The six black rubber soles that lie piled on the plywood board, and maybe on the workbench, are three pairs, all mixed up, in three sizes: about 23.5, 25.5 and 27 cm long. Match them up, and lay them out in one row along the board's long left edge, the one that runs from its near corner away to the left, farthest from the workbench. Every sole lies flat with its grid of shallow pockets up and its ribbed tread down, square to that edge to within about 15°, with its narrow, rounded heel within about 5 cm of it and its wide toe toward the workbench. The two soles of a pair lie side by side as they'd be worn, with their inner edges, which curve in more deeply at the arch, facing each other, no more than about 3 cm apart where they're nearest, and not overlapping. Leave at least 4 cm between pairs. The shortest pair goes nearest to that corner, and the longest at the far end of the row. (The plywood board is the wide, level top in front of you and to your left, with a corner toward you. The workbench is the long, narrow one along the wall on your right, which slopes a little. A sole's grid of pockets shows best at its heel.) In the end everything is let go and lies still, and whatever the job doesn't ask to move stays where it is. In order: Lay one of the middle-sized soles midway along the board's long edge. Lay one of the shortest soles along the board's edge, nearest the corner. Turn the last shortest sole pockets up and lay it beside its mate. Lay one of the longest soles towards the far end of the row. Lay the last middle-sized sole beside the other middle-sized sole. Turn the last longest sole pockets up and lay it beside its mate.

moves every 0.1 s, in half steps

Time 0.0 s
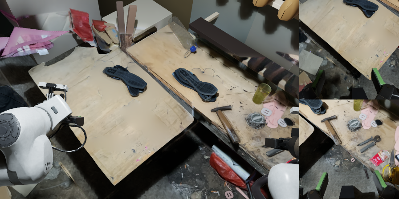C560 R610709329507590544599498490086e578661184 L430703349505587550599500489085e431663198

L506514523500494500495
L513530544498488500495
L519544568498480500500
L524554583496476501500
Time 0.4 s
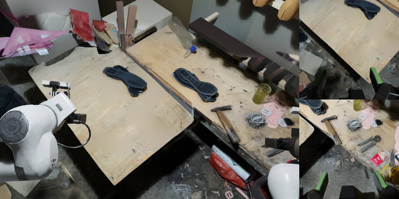C560 R610709329507590544599498490086e578661184 L431706353503587550600501493080e432659202

L524558591496474501500
L516544572496478499500
L516542574498478498500
L517538578498476498500
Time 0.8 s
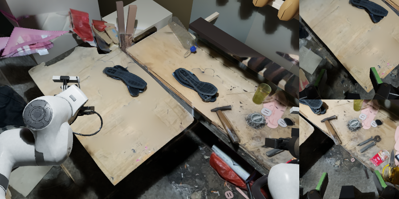C560 R610709329507590544599498490086e578661184 L434715363497587549600501503080e436650213

L521538588500474498500
L518530572498480498500
L519534578498478498500
L520536582498478498500
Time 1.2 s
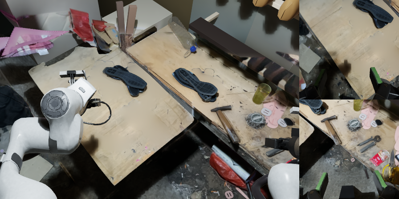C560 R610709329507590544599498490086e578661184 L437721372493588547599501512080e439643226

L522540592498474500500
L516532574498480500500
L515534581498480500500
L516536584500478500500
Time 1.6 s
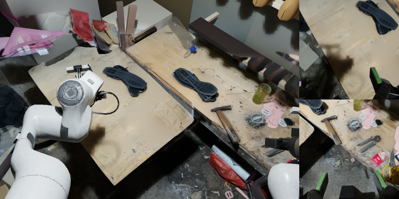C560 R610709329507590544599498490086e578661184 L439727381489589545598501522080e443638239

L520542592500476502500
L519532578500480500500
L520536582500480500500
L521538586502478498500
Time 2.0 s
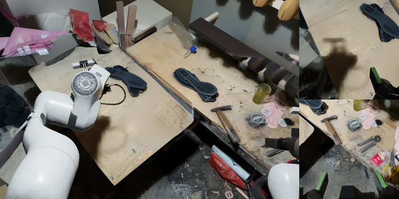C560 R610709329507590544599498490086e578661184 L441733390483589542595503531080e444636253

L522542595502476500500
L521532579502482498500
L522536583501480496500
L522538585499478496500
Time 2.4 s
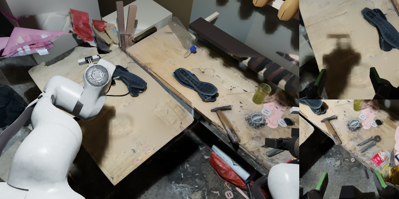C560 R610709329507590544599498490086e578661184 L444739400479589541592503540080e442636267

L522544594500476498500
L519534576498480498500
L519538580498478498500
L518538584498476500500
